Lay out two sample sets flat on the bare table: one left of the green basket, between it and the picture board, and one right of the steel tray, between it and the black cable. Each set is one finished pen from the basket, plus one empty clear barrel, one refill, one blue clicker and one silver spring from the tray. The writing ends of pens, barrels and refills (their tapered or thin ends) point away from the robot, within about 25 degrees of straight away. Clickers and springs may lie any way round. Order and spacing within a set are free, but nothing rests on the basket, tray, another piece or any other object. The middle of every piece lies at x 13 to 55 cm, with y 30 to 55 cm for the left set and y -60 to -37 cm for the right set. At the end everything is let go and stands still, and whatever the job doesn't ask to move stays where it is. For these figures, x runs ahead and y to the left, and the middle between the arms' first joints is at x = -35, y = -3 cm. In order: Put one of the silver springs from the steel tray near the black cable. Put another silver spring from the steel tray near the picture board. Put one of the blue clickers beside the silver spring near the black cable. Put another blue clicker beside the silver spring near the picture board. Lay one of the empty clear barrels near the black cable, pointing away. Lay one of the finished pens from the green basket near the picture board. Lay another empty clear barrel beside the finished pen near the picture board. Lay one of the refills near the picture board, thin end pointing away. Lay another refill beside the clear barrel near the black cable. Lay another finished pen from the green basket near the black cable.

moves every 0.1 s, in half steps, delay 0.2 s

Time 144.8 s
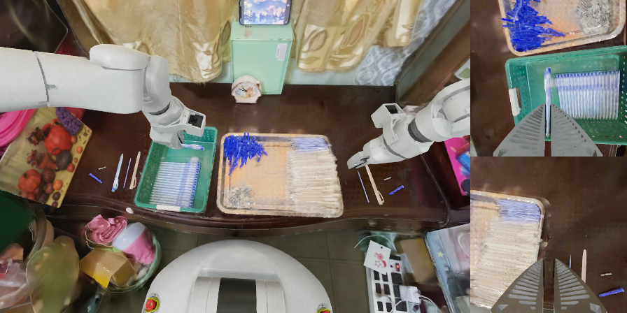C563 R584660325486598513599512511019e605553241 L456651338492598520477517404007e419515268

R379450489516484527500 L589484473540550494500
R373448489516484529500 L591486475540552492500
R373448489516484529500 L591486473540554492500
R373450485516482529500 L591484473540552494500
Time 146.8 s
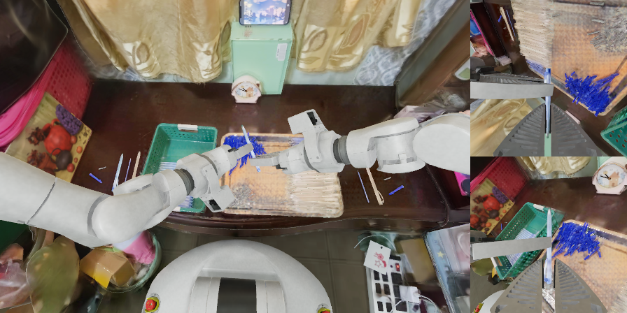C563 R509645322436572525573548549018e609558235 L506641328554554565427569503007e420520269

R500500500498500500494
R500500498500500500495
R500500498500500500495
R498500498500500500495
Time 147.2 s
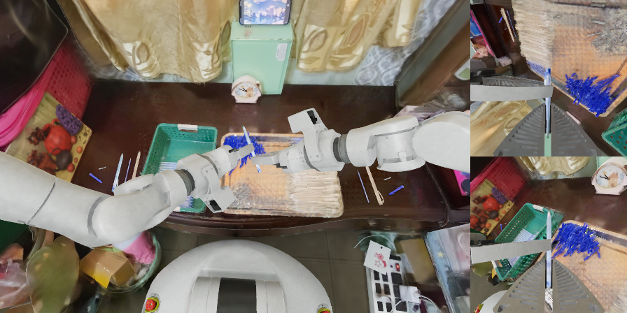C563 R509645323436572525573548548009e608558235 L507641328555554564428569504007e420520269

R498500498500500500495
R498500498500500500495
R498500498500500500507
hold
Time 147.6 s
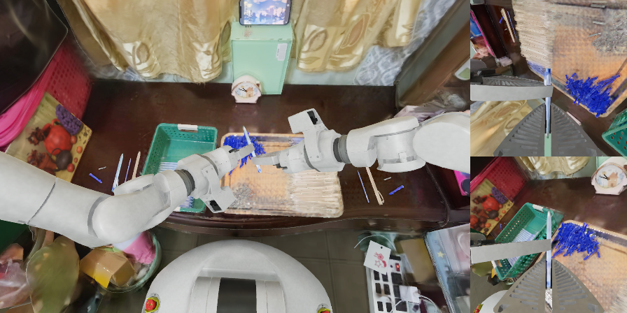C563 R509645322436573525573548548008e609558235 L507641328555554564428569504007e420520269

hold
hold
L500500500500500500514
L500500502500500500513
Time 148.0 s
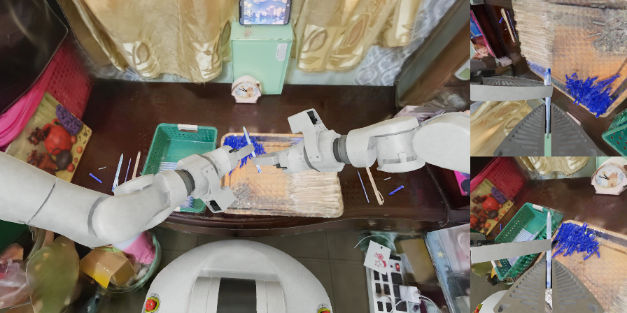C563 R509645322436573525573548548008e609558235 L507641328555554564428569504007e420520269

L500500500500500500508
hold
hold
hold
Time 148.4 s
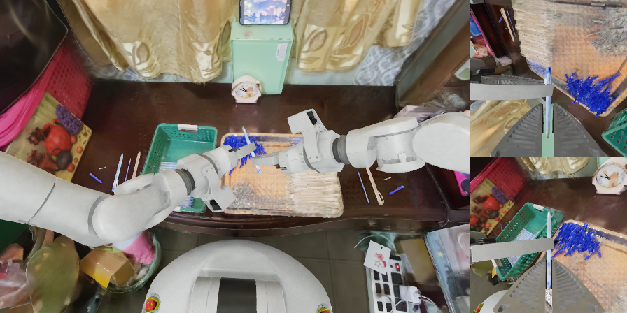C563 R509645322436573525573548548008e609558235 L507641328555554564428569504018e420520269

L496496494
L491492488
R514506499498502498500 L479480481
R528510498498504494500 L471468476
R564524493493508486500 L471460474
R587532487491512482500 L471458476
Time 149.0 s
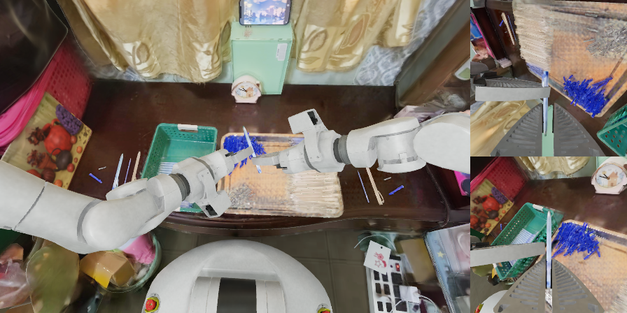C563 R510645322437573525574548548008e609558235 L504640324554555563427569503018e418518268

R611536486489516479500 L479466483
R625536483487516475500 L485474491
R633530485486518473500 L494484498e479498491
R635524485488518473500 L498490504e482504495
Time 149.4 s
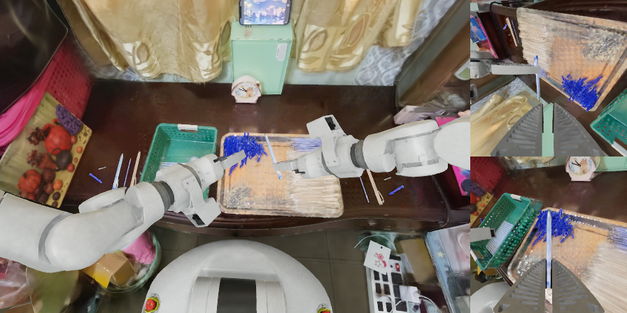C563 R528652319449582525583541537008e611556231 L499635318554555563427569503018e413513265

R637518484488518473500 L498496504
R637516484486518473500
R637514484486518473500
R637514484486518473500
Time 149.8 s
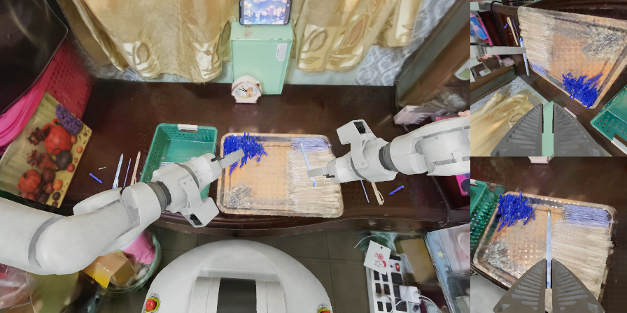C563 R555657316468592522594527523008e614554228 L498633319554554564428569503018e411513264

R627528485487518475500
R617540486489516475500 Le486508497
R589556487491512480500 Le484508497
R567570486491508486500
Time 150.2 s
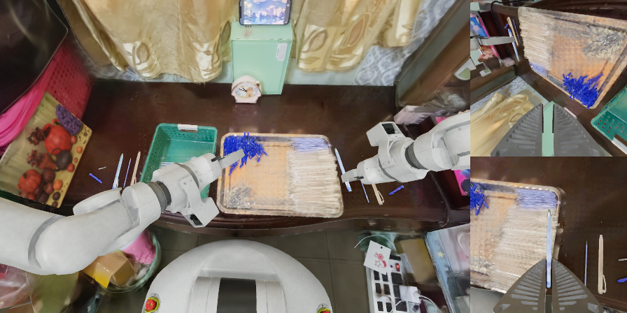C563 R581662313488598517599510509008e613553229 L498633318555554564428569504018e411513264

R546566491493504490500
R526556495498502494500
R512536495
R506522496
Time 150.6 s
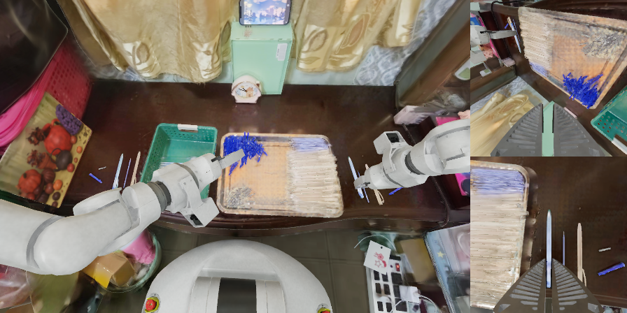C563 R593673312497599513600503503008e612556231 L498633318555554564428569503018e409514264

R504510500 Le488508497
R506506500 Le488506497
R506504498500500498514
R506504498500500498508
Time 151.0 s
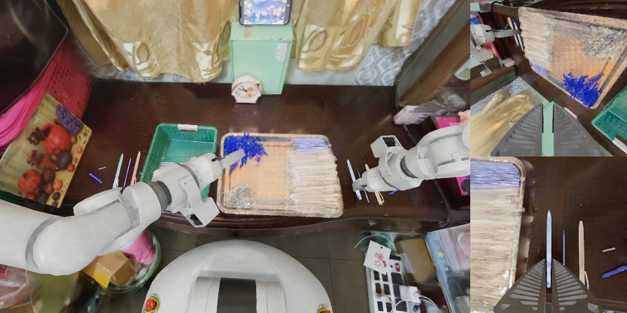C563 R593676311497599513600502502008e611557231 L498633318555554564428569504018e408514263

R506504498
R504504498
R504504498
R504502500
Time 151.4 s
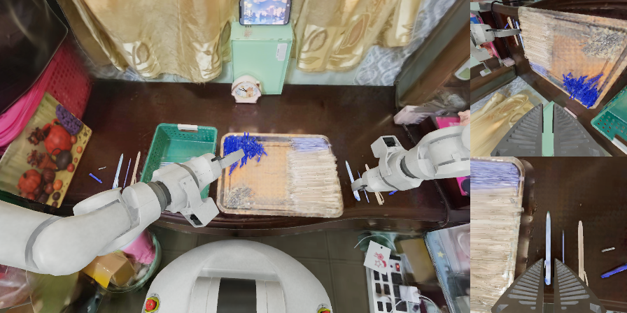C563 R593676311498599513600502502016e611557231 L498633318555554564428569503018e408514263

hold
hold
hold
hold
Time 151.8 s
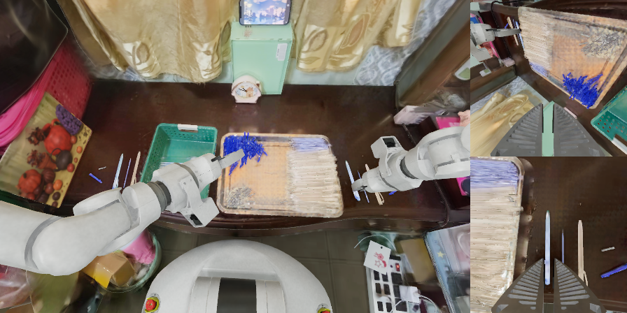C563 R594677311498599512600502502016e611557231 L498633318555554564428569503018e408514263

R500492500
R500484500
R498460496
R494438494
R493412486
R493396480
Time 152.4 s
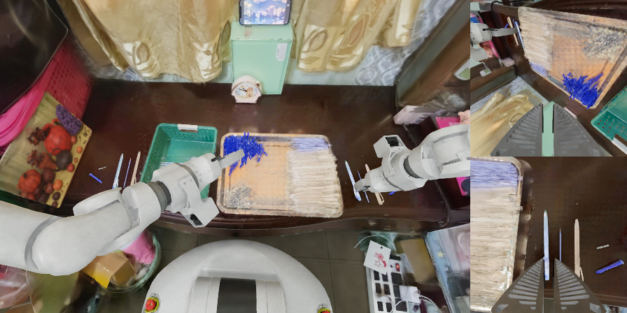C563 R595673310499599512600500502016e612556230 L498633318555554564428569503018e408514263

R493394476
R493400474
R495426482
R495448490
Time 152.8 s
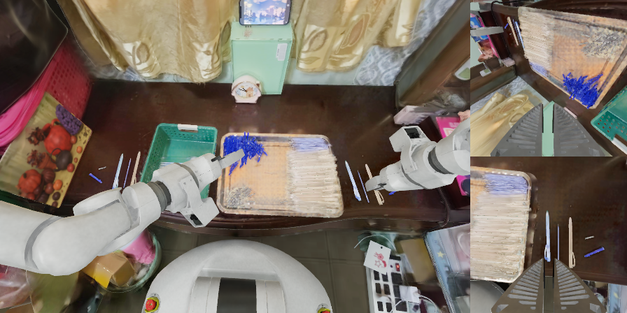C563 R594658305499599512600501502016e615550225 L498633318555554564428569503018e408514263

R494472496e504480496
R494486500e500484500
R493482514
R495488510
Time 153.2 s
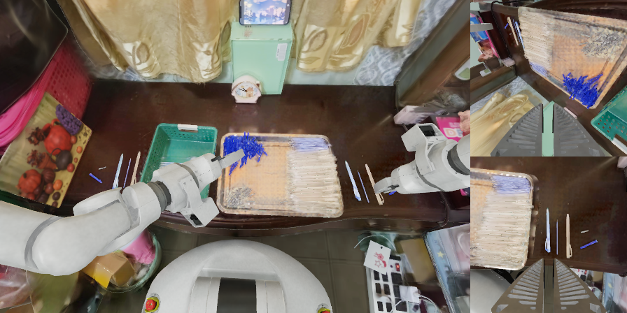C563 R594649301499599511600501502016e617547221 L498633318555554564428569503018e408514263

R494492506
R494492506
R496494504
R496496502
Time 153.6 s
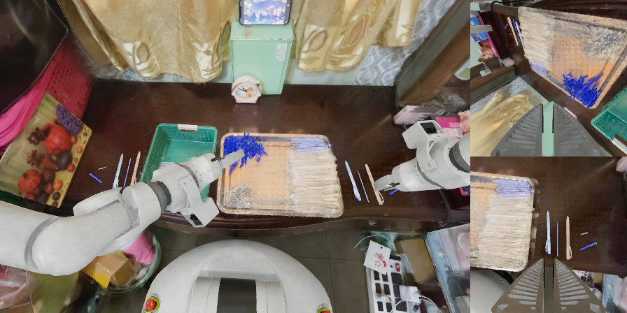C563 R594647302499599512600501502016e617546221 L498633318555554564428569503018e408514263

hold
hold
hold
hold
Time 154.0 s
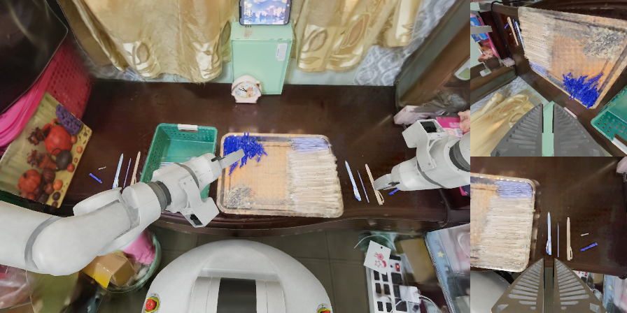C563 R594647302499599512600501502016e617546221 L498633318555554564428569503018e408514263

hold
hold
hold
hold
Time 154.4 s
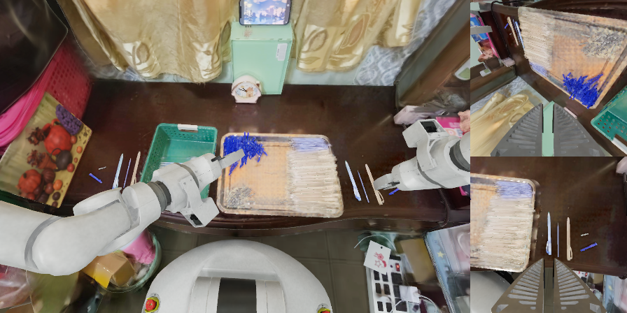C563 R594647302498599512600501502016e617546221 L498633318555554564428569503018e408514263

hold
hold
hold
hold
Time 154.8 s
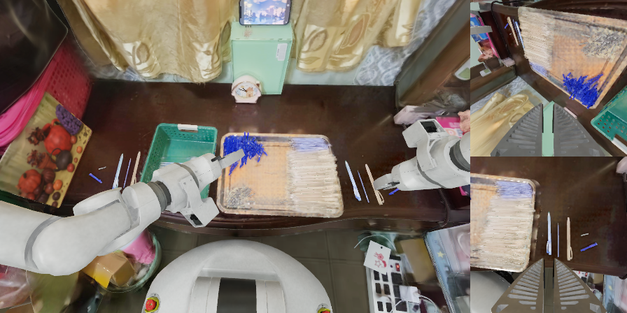C563 R593647302498599512600501502016e617546221 L498633318555554564428569503018e408514263

hold
hold
hold
hold
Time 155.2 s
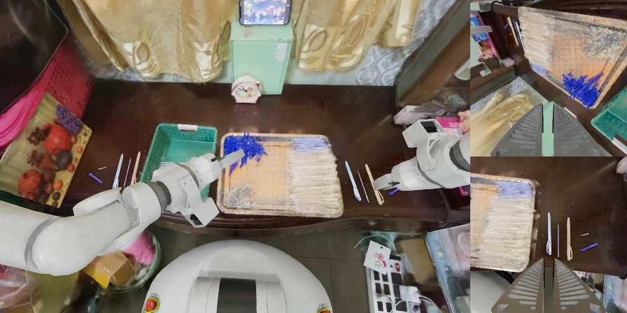C563 R593647302498599512600501502016e617546221 L498633318555554564428569503018e408514263

done
